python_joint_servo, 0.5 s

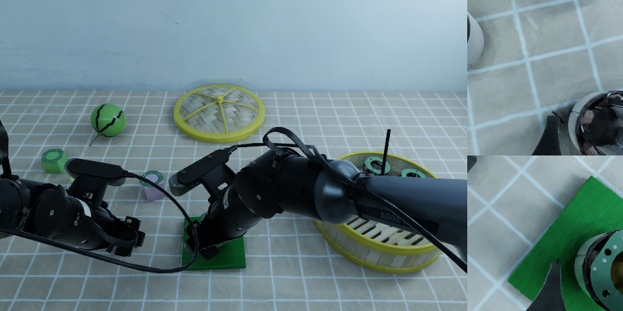R joints 42 119 -84 1 32 0, 360 47 43, 34 32 -88, 69 -73 0, 63. L joints -16 98 -46 -2 14 1, 359 203 32, 47 -13 -88, -26 -97 0, 64. Camera 11 20 514, 75 -1 -67, -1 -100 1
right.servo_j([0.735, 2.085, -1.462, 0.013, 0.555, 0.005])
right.gripper.move(0.063)
left.servo_j([-0.279, 1.705, -0.798, -0.028, 0.240, 0.023])
left.gripper.move(0.064)

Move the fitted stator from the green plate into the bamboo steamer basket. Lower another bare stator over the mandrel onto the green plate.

right.servo_j([0.737, 2.109, -1.481, 0.009, 0.543, 0.014])
right.gripper.move(0.064)
left.servo_j([-0.282, 1.731, -0.810, -0.026, 0.229, 0.023])
